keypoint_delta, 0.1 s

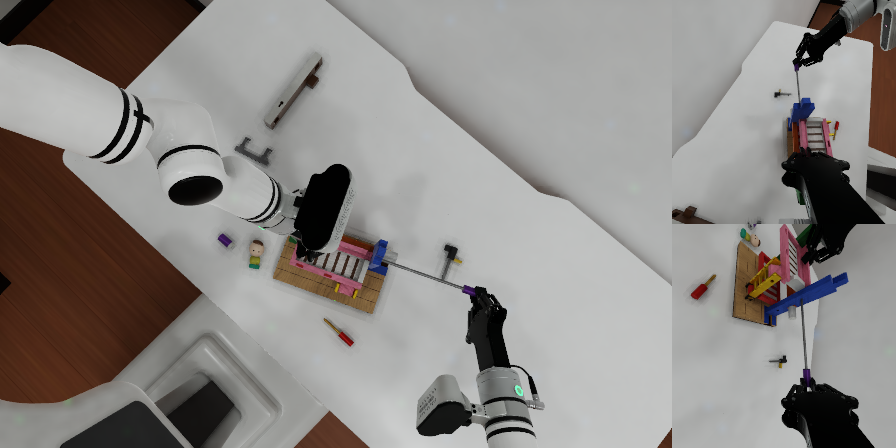R 228 715 -24, 6 64 77, 22 -76 62, 13. L -10 698 65, 38 92 -13, -34 0 -94, 7. Camera 843, 0 99 13, 100 0 0

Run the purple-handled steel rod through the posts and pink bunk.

R497500501502490508497510493 L500500500502499506498499493
